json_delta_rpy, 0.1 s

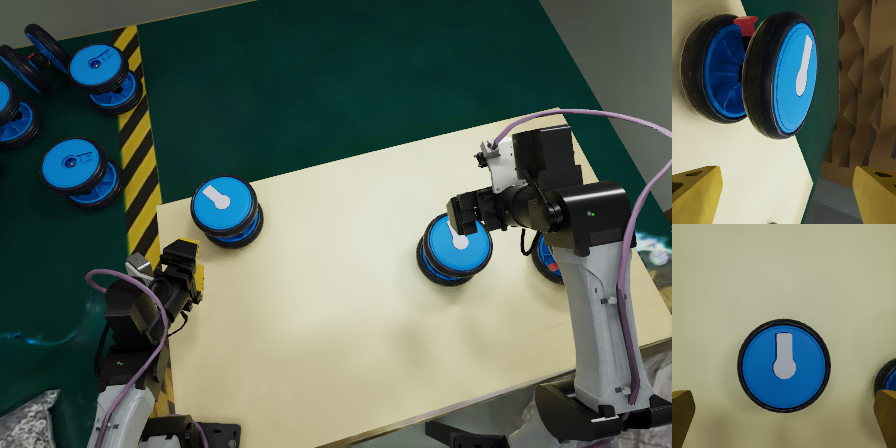R 406 -209 299, 42 12 -90, 31 -95 2, 93. L 328 301 169, 88 -20 -44, 43 -9 90, 67. Camera 109 26 956, 35 2 -93, 5 -100 0

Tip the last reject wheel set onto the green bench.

{"right": {"grip": 1.00}, "left": {"position": {"x": 9.2, "y": -0.1, "z": 0.2}, "rotation": {"roll": -0.4, "pitch": -2.0, "yaw": 0.0}, "grip": 0.73}}
